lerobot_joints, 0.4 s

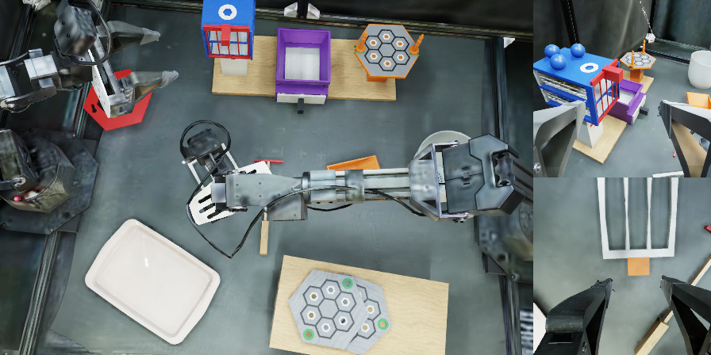R joints 5 44 -32 -14 70 63, -4 102 40, 21 15 -97, 58 -81 0, 46. L joints 30 -55 61 9 8 -9, 151 214 270, 49 -83 -27, -86 -51 0, 65. Camera -225 24 916, 29 2 -96, 10 -99 1
{"right_j1.pos": 4.6, "right_j2.pos": 44.2, "right_j3.pos": -32.4, "right_j4.pos": -14.4, "right_j5.pos": 69.8, "right_j6.pos": 63.3, "right_grip.pos": 70, "left_j1.pos": 29.8, "left_j2.pos": -54.9, "left_j3.pos": 61.5, "left_j4.pos": 9.2, "left_j5.pos": 8.0, "left_j6.pos": -9.4, "left_grip.pos": 100}

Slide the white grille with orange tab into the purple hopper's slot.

{"right_j1.pos": 4.1, "right_j2.pos": 44.5, "right_j3.pos": -30.2, "right_j4.pos": -14.6, "right_j5.pos": 67.1, "right_j6.pos": 63.1, "right_grip.pos": 70, "left_j1.pos": 29.8, "left_j2.pos": -54.9, "left_j3.pos": 61.5, "left_j4.pos": 9.3, "left_j5.pos": 8.0, "left_j6.pos": -9.4, "left_grip.pos": 100}
